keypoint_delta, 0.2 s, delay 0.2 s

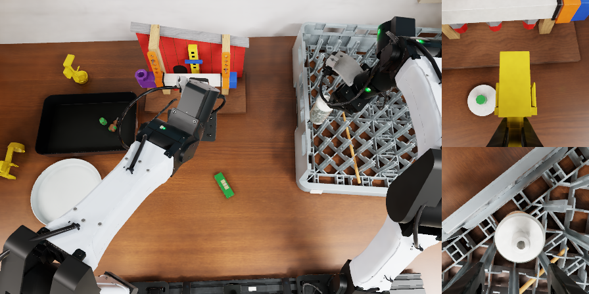R 291 646 382, -24 94 23, 67 -1 74, 46. L -56 633 322, 5 79 62, 100 -1 -6, 10. Camera 792, 0 93 36, 100 0 0

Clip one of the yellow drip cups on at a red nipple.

R500500500497500497503500503 L530523541483496507502495504
